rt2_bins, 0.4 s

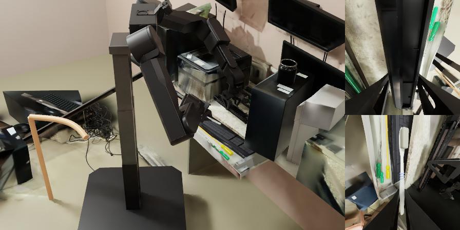R 416 -90 83, 64 26 -73, 56 49 67, 10. L 540 30 73, -5 2 -100, -87 -49 4, 56. Base. Camera 173 -1616 1154, 3 82 -56, 100 -4 0

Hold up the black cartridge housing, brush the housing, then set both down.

0 117 168 107 120 176 121 255 154 146 120 130 125 132 217 128 128 128
